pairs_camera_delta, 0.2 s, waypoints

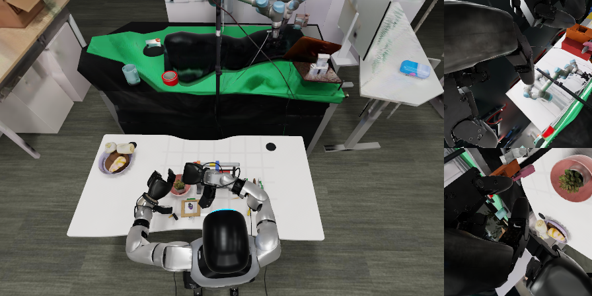R -123 124 1038, -2 5 100, -100 8 -3, 20, tips -8 74 127, 1 103 125, -44 50 62. L -267 125 1063, -23 -50 84, -90 44 2, 77, tips -19 -40 127, -21 -130 126, -52 -47 58. Camera 1138, -1 -57 -82

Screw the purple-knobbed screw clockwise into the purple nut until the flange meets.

R: position x=+2 y=-5 z=-5 rotation rx=+0.2 ry=+0.0 rz=-1.7 grip=+7 thumb thumb_x=+0 thumb_y=+1 thumb_z=+0 index index_x=+0 index_y=+0 index_z=+0 | L: position x=+5 y=+7 z=+3 rotation rx=-3.1 ry=+0.5 rz=-1.9 grip=-38 thumb thumb_x=+1 thumb_y=-5 thumb_z=+1 index index_x=+1 index_y=+3 index_z=+0
